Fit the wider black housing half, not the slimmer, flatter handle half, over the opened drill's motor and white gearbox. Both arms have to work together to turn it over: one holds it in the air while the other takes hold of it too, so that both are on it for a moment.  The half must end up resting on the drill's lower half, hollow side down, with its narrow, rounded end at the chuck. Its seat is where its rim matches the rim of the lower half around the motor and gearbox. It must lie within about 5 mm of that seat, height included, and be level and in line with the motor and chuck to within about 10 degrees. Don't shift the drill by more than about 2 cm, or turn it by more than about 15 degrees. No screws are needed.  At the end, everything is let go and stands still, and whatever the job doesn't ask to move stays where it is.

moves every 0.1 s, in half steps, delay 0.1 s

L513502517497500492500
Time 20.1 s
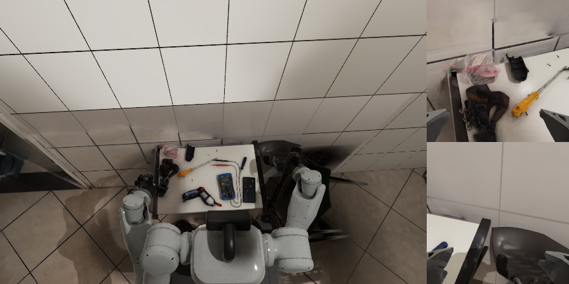C561 R584795390478558578596499528079e571789273 L433797365521560577596501474079e441781243

L526502532493500484500
L541504549490500475500
L546510557486500469500
L548514561486498469495
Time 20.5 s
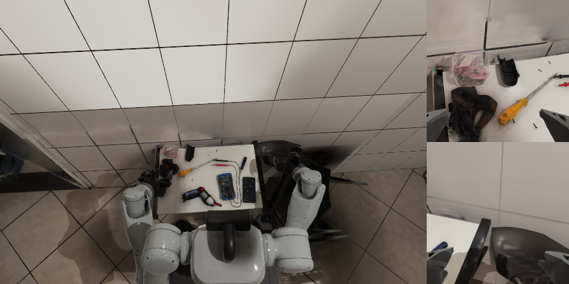C561 R584795390478558578596499528079e571789273 L439798372529561574596486475079e437783251

L540524557480494475495
L534530536477496482500e377446536
L539546541475492484500e416466555
L541548549475488490500e457488571
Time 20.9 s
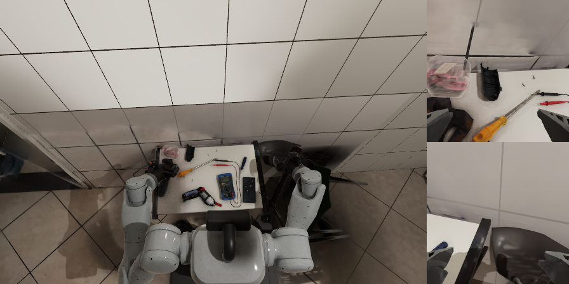C561 R584795390478558578596499528079e571789273 L445799380536560571593471477075e424779257

L543538547480492493500
L541532549488490503500
L539538551487484513500
L542530539489488511500e524514560
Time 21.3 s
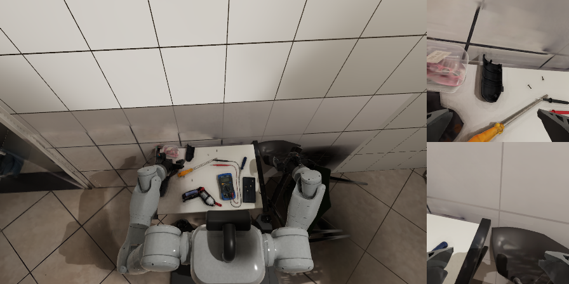C561 R584795390478558578596499528079e571789273 L452809391529570565594467494075e422780272

L538530537491488515494
L531538540492484526494
L542542539492486528495e546512563
L536542534492488530500e532502564
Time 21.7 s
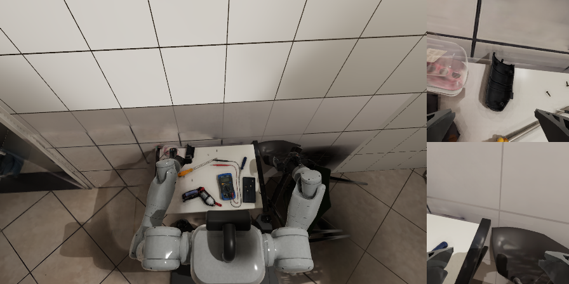C561 R584795390478558578596499528079e571789273 L458817399511578562598481507070e430784284

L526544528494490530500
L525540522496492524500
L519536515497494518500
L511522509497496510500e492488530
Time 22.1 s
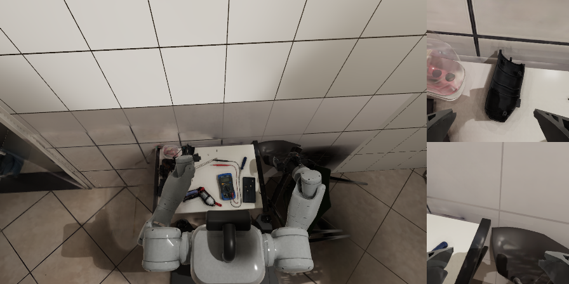C561 R584795390478558578596499528079e571789273 L462825404491580559599500515069e436785293

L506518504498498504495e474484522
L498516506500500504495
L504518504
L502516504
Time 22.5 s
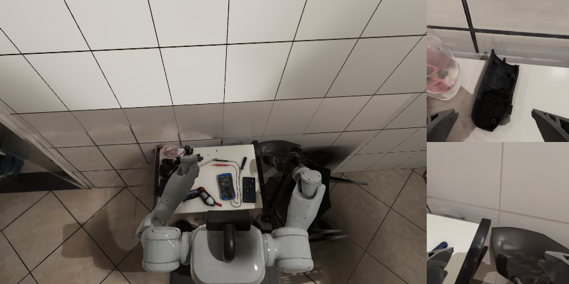C561 R584795390478558578596499528079e571789273 L463829405488580558599504516065e435783297

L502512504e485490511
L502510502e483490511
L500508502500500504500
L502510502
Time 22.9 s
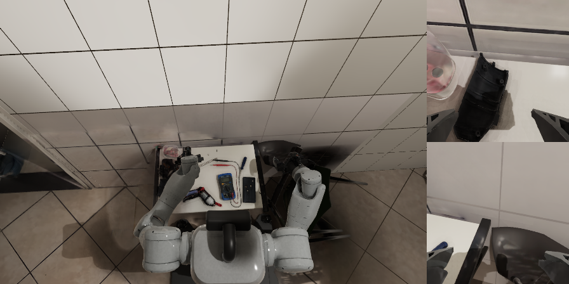C561 R584795390478558578596499528079e571789273 L463831405487580558599504516065e433782299

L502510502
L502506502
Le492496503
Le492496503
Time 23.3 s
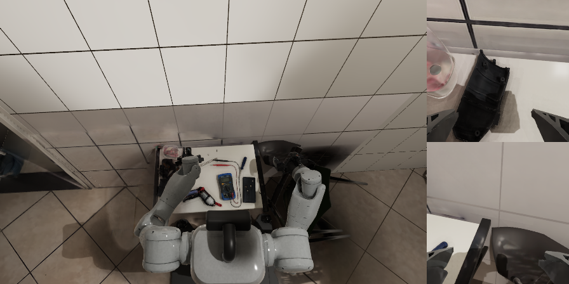C561 R584795390478558578596499528079e571789273 L464833405487581558599505516065e433782299

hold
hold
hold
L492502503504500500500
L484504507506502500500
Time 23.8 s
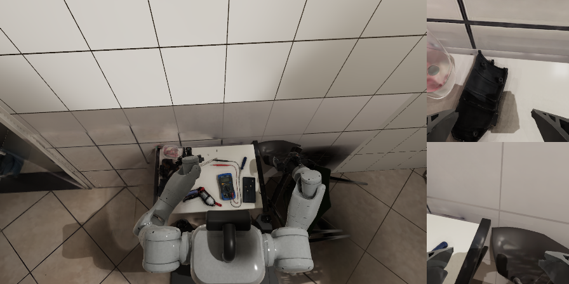C561 R584795390478558578596499528079e571789273 L464833406487580558599504516065e432781299

L475514510508504501500
L473520512510506501500
L479530511508504503500
L489532509
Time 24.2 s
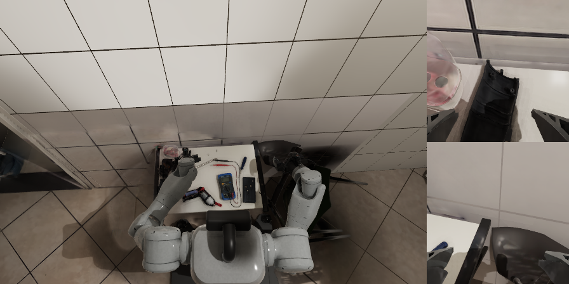C561 R584795390478558578596499528079e571789273 L459835409488576564599504514065e428780298

L498528506
L499520508
L502516506
L504514504
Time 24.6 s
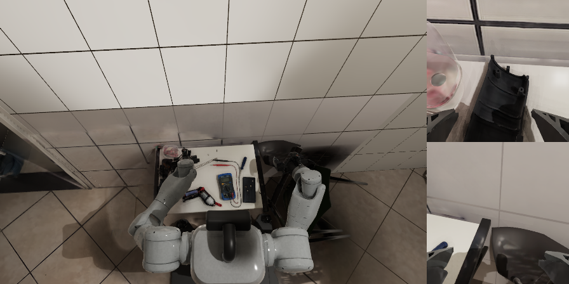C561 R584795390478558578596499528079e571789273 L458840410488575564599504514065e429779299

L502512504
L502508504
L502506504
L504508504
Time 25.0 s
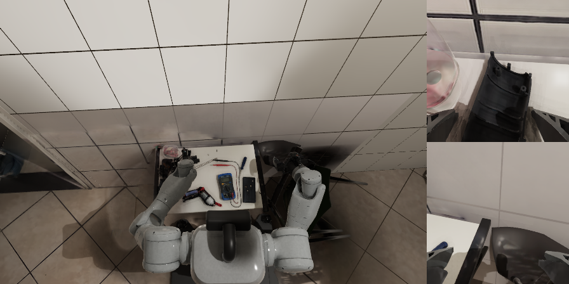C561 R584795390478558578596499528079e571789273 L457843411488576564599504514065e429779300

L504510504
L504506502502502500460
L504502502502502500460
L502502500500500500460
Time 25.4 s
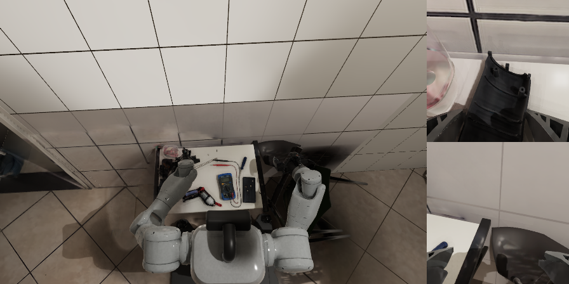C561 R584795390478558578596499528079e571789273 L458844412488575565599504513051e430779300

L502502500500500498460
L502502500500500498460
L500502498500500500460
hold
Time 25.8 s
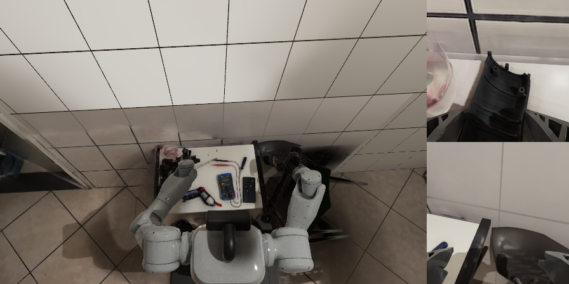C561 R584795390478558578596499528079e571789273 L458844412488575565599504513050e430779300

hold
R478502493506494496500 L500482496
R455506487513488491500 L502464496
R435512478519482487500 L512442493499502492490
R429512475523478485500 L519434483499502484490
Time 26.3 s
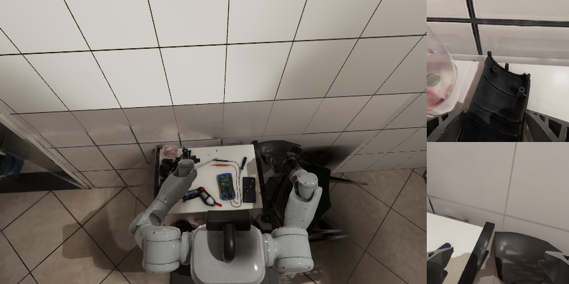C561 R578795389476553581594492533079e567790269 L459840410489576564599503513050e428779299

R434514474525478486500 L522438477500502474490
R438514474525478486500 L526448472498504468490
R444514474523478485500 L524456470496504466490
R446512474523478483500 L526460470496504466490
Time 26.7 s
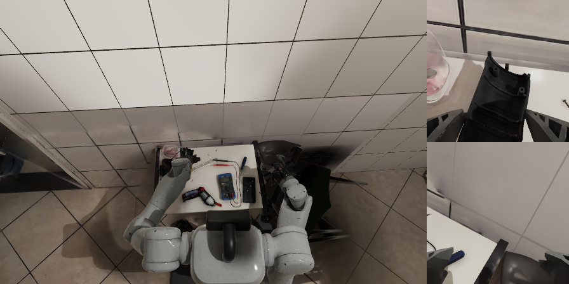C561 R566796385468540586586473544079e561788257 L464830405505578562598484511050e424779294

R449512477523478483500 L524468471498502468490
R449514477523476483500 L522472471498502468490
R453516479523476483496 L522476471496504466490
R455516479523478483495 L520476471496504468490
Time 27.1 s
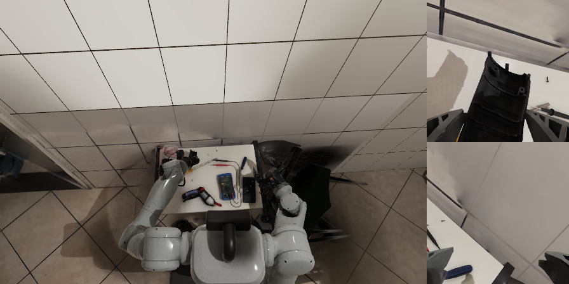C561 R557796381459529586575456550079e560786250 L469824399523577560593464510050e421779288

R455516479523478483500 L520478473496502468490
R453516479523478483500 L524480471496502466490
R455514481523478483500 L522482471496504468490
R455514481523476483500 L520482471496504468490
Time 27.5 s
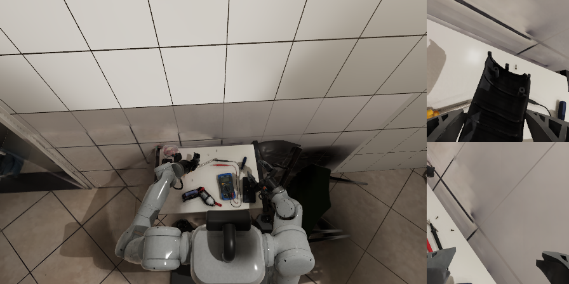C561 R546798377447518583558436550075e562785246 L475820392546569556580440509050e418778281

R455514481523476481500 L520482471496502468490e479488477
R453514481523478481500 L520484471494502468490e479486479
R451510483525478484500 L522484469494504468490
R451510483525476484500 L522484469496504468490
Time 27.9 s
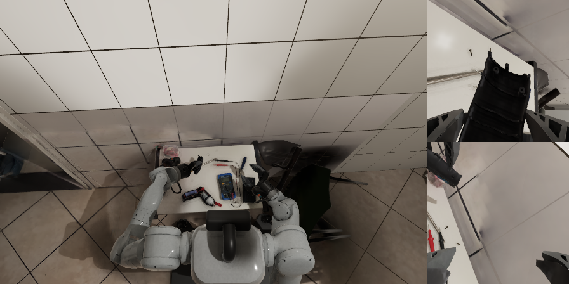C561 R537800373436511576540420545075e565785246 L480816386563558552563423510050e415776276

R451510483525476484500 L522484469496504468490
R449508485525478484500 L522484469494504466490
R445508484525478484495e529502514 L524482468494502466490e489490481
R441506484525476484495e539502517 L526482466494502468490e485488483
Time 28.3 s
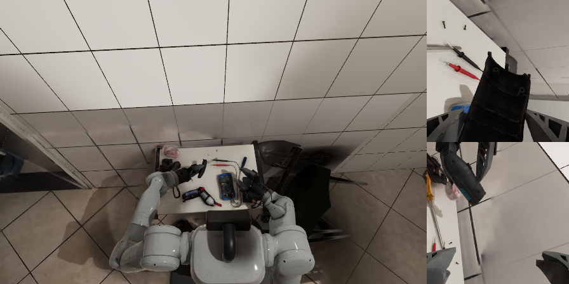C561 R527801370425506566523409534074e566785248 L485812380577542549542410511050e415776272

R437512480521476483500 L526484464496504472490
R445508488519482489500 L524486470496504476490
R454504493514486493500e533500518 L520486475495502480490
R470502496508492495500e551494515 L513488485499500488490e488490497
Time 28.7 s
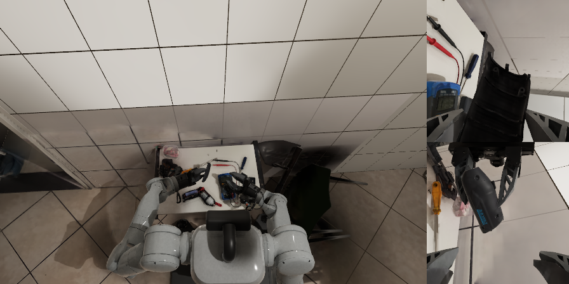C561 R515803367417504556510403522070e569786251 L490809373584528546524404513050e414775269

R474508494504494494500 L511488487501500490490e482486501
R474506498504496496500 L513488485499502492490
R478502503e533496516 L513490485499502492490
R482500503e545492517 L511490491500502494490
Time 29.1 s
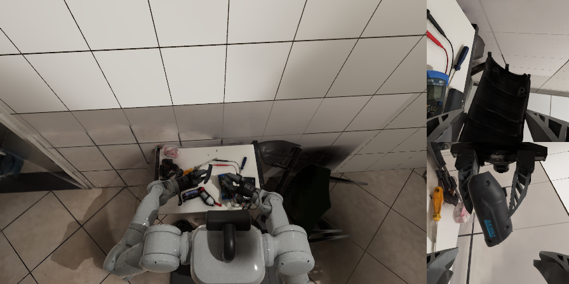C561 R510804367416505554506402518070e575786254 L492807371586522545517403514050e412773268

R484504495502496498500 L509492493500502494490
R486502497 L509492493e488490503
R488504501 L509492493498500496490e486488505
R488502503500498498500e527496518 L509492493500502496490
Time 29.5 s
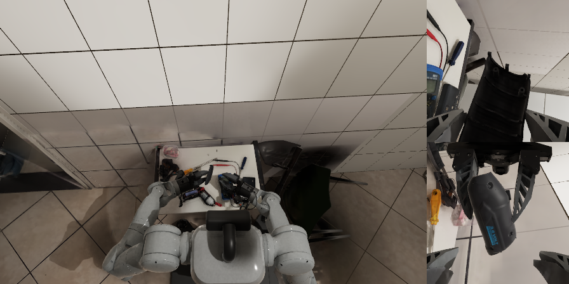C561 R508804366415505553506402517070e580785256 L494805369587519545514402515050e411773267

R488500501e533494520 L509492493500502494490
R492502499 L504496494
R494500500 L502498498
L502496500e494494504
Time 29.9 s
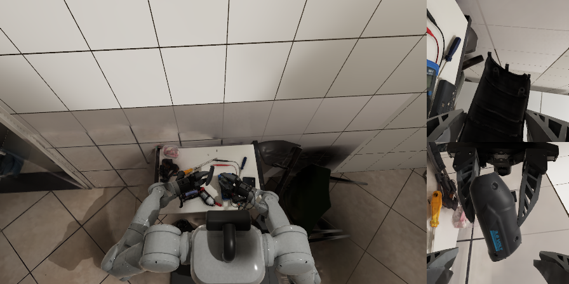C561 R506804367415505552505402517070e584784258 L494805368588517544512402515050e410772267

L502496500e494494504
hold
L502496502
L502496502
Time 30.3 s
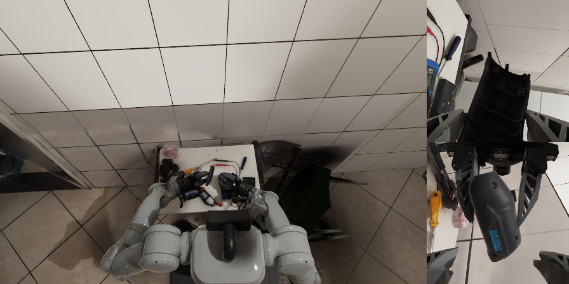C561 R506804367415505552505402517070e584784258 L495805368588517544511402515050e410771268

hold
hold
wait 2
R490498507514504495500
R477496515527508490500
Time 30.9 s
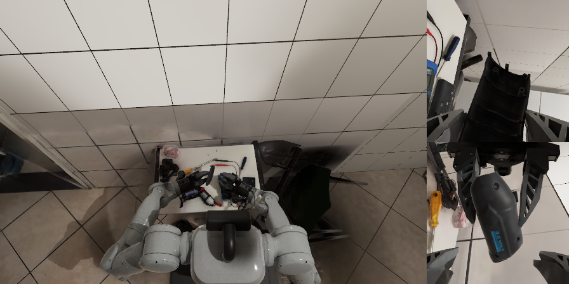C561 R506804367415505553504401515070e583784258 L495804368588517544511402515050e410771268

R465496516523508491500
R467496516516506493500
R473496514512504495500
R483496509508502497500
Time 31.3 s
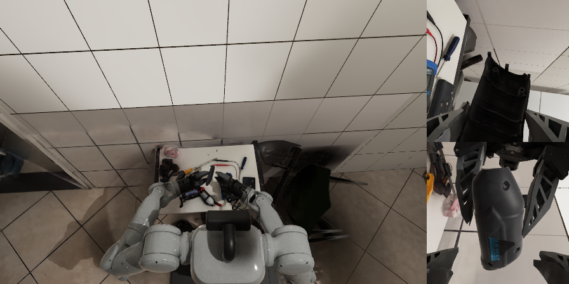C561 R500804370418502558498400500070e580786259 L495804368588517544511402515050e410771268

R486498507
R487498509
R487498509
R488500507
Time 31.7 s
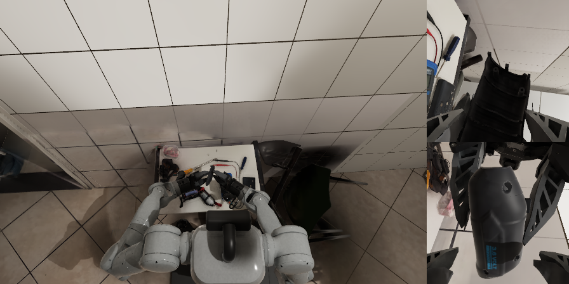C561 R498803372419501558497400498070e578787261 L495804368588517544511402515050e410771268

R488500505
R490500507
R490500507
R492500503500500500460
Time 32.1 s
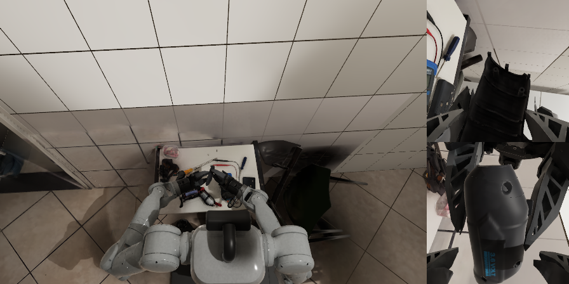C561 R496803373419501558497400498070e577787262 L495804368588517544511402515050e410771268

R496500502500500500460
R498502502500500500460
R498500500500500500460
R500500500500500500460
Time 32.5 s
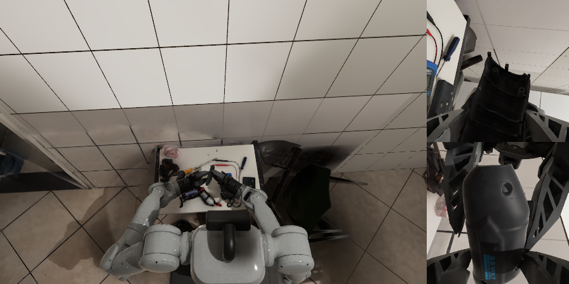C561 R495803374419501558497400498043e576787263 L495804368588517544511402515050e410771268

R500500500500500500460
hold
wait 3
L500500498500500500521
L500500498500500500521
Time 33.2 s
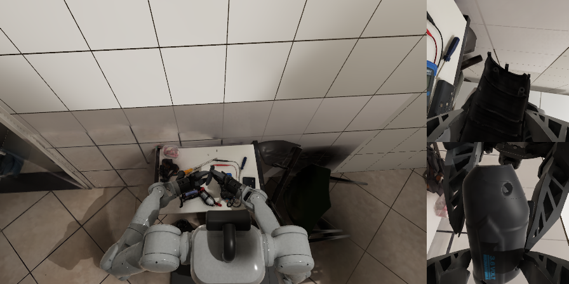C561 R495803374419501558497400498043e576787263 L495804368588517544511402515050e410771268

L500500498500500500518
hold
hold
hold
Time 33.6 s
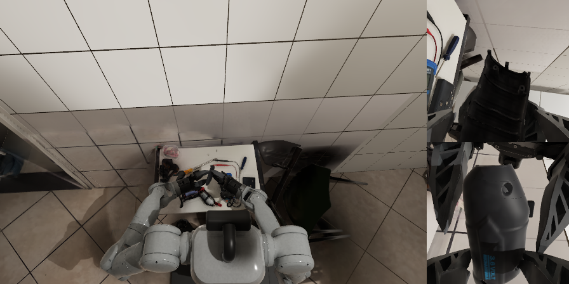C561 R495803374419501558497400498043e576787263 L495804368588517544511402515069e409771267

hold
R507504490501496492490 L479496491
R515508483503492484490 L459492481
R515508483505490478490 L444486474
R509508487504488474490 L440482468
R503506488504488476490 L440482470
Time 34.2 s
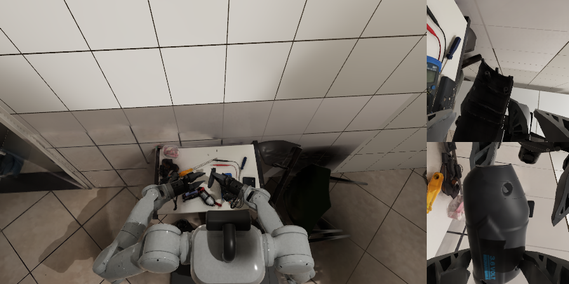C561 R497805371417508554488401496043e580786263 L488802365588516544511402515069e405766265

R501502492505488478490 L440482468e457432483
R499504492505488478490 L438478468e455424485
R500502494507488478490 L438478468
R500500496505492486490 L461486479
